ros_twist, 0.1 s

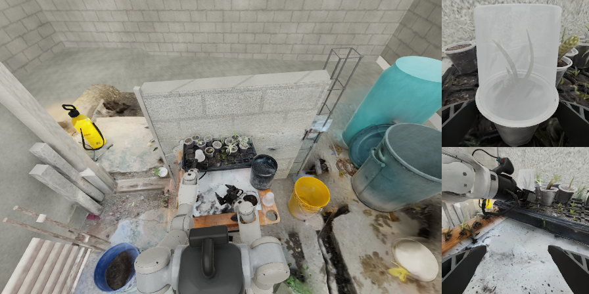R 457 -64 142, 78 52 -34, 56 -83 1, 81. L 730 69 122, 90 -26 -34, -28 -96 1, 81. Camera -109 -42 1249, 64 -3 -77, -8 -100 -2

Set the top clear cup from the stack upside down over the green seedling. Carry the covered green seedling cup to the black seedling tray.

right_twist: {linear: {x: 0.000, y: 0.000, z: 0.000}, angular: {x: 0.00, y: 0.00, z: 0.00}}
right_gripper: {position: 0.082}
left_twist: {linear: {x: -0.005, y: 0.000, z: 0.007}, angular: {x: 0.00, y: 0.00, z: 0.00}}
left_gripper: {position: 0.082}
